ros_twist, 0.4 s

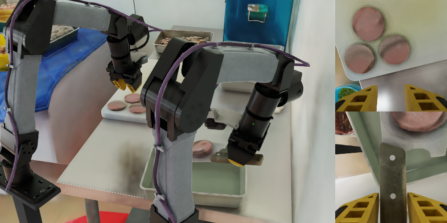R 253 -251 140, -2 24 -97, 99 17 2, 28. L 404 197 118, 26 4 -96, 14 -99 -1, 26. Camera -421 -526 687, 70 49 -52, 57 -82 0

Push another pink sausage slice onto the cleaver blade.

right_twist: {linear: {x: 0.004, y: 0.009, z: 0.007}, angular: {x: -0.33, y: -0.09, z: 0.04}}
right_gripper: {position: 0.000}
left_twist: {linear: {x: 0.000, y: 0.000, z: 0.000}, angular: {x: 0.00, y: 0.00, z: 0.00}}
left_gripper: {position: 0.025}
